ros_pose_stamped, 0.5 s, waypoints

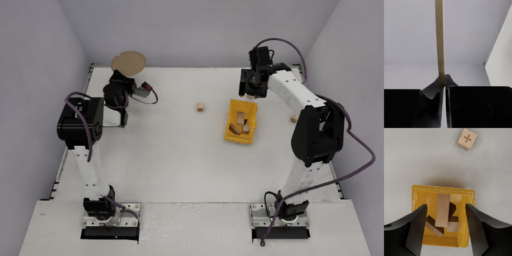R 456 -224 143, 54 -3 -84, -9 -100 -2, 56. L 562 340 158, 100 -1 -2, -2 0 -100, 5. Camera -115 15 870, 49 0 -87, 0 -100 0
right_pose: {position: {x: 0.4559, y: -0.2242, z: 0.1427}, orientation: {x: 0.959, y: -0.047, z: 0.279, w: 0.003}}
right_gripper: {position: 0.0556}
left_pose: {position: {x: 0.5623, y: 0.3400, z: 0.1578}, orientation: {x: -0.503, y: 0.509, z: -0.498, w: 0.491}}
left_gripper: {position: 0.0045}

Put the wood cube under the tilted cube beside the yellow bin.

right_pose: {position: {x: 0.5359, y: -0.2629, z: 0.0957}, orientation: {x: 0.933, y: -0.220, z: 0.276, w: 0.068}}
right_gripper: {position: 0.0558}
left_pose: {position: {x: 0.5623, y: 0.3389, z: 0.1598}, orientation: {x: -0.502, y: 0.509, z: -0.498, w: 0.490}}
left_gripper: {position: 0.0000}
